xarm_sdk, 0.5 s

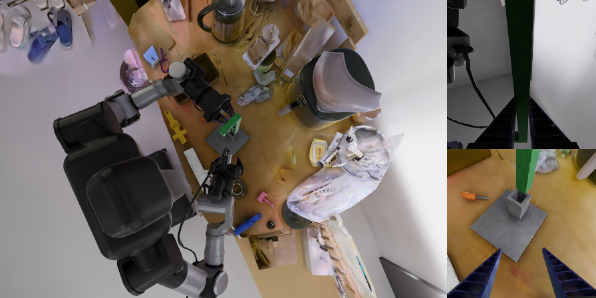R 331 -35 81, 44 52 -73, 82 -56 10, 68. L 392 59 304, 33 -93 18, 94 34 1, 20. Camera 281 -58 1347, 3 5 -100, 90 -44 1
right.set_servo_cartesian([330.9, -34.6, 81.3, 172.2, -42.5, 60.9])
right.set_gripper_position(560)
left.set_servo_cartesian([391.9, 58.9, 303.9, 2.8, 79.7, -67.3])
left.set_gripper_position(163)

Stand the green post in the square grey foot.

right.set_servo_cartesian([330.7, -34.5, 81.1, 172.3, -42.5, 60.9])
right.set_gripper_position(565)
left.set_servo_cartesian([388.8, 57.1, 284.4, 1.1, 80.6, -69.0])
left.set_gripper_position(0)
